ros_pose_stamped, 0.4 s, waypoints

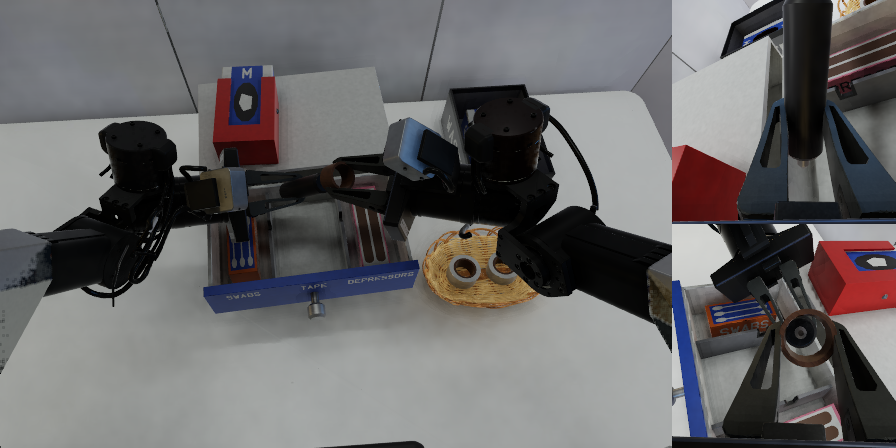R 343 -30 232, 35 91 -24, 93 -31 19, 31. L 371 28 167, 22 -95 -22, -87 -9 -48, 24. Camera 43 -8 686, 47 -2 -88, -5 -100 0
right_pose: {position: {x: 0.3428, y: -0.0299, z: 0.2320}, orientation: {x: -0.602, y: -0.508, z: -0.540, w: 0.296}}
right_gripper: {position: 0.0310}
left_pose: {position: {x: 0.3708, y: 0.0282, z: 0.1671}, orientation: {x: 0.468, y: -0.626, z: 0.571, w: 0.252}}
left_gripper: {position: 0.0237}

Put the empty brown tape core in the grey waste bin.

right_pose: {position: {x: 0.3762, y: -0.0884, z: 0.2383}, orientation: {x: -0.679, y: -0.463, z: -0.508, w: 0.259}}
right_gripper: {position: 0.0208}
left_pose: {position: {x: 0.3708, y: 0.0282, z: 0.1670}, orientation: {x: 0.468, y: -0.626, z: 0.571, w: 0.252}}
left_gripper: {position: 0.0120}
